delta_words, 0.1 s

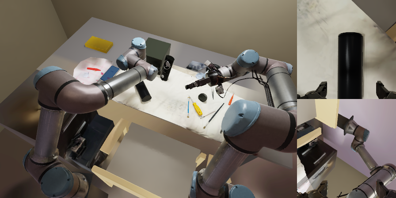R 210 720 550, -94 23 -25, -5 -82 -56, 87. L -34 933 772, 2 100 0, -92 2 -38, 88. Camera 1045, 2 83 55, 100 -2 0

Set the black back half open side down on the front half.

R right 0 open 1 L left 2 up 38 away 2 tipaway 0
